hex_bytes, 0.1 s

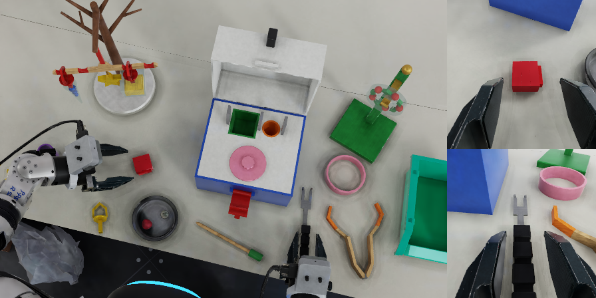R 146 914 130, 12 28 95, 99 -2 -12, 32. L -180 904 264, 86 47 22, 26 -2 -97, 49. Camera 946, 0 95 31, 100 0 0

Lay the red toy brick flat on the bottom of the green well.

82C8027DC8008008009B07EF803834800800800652
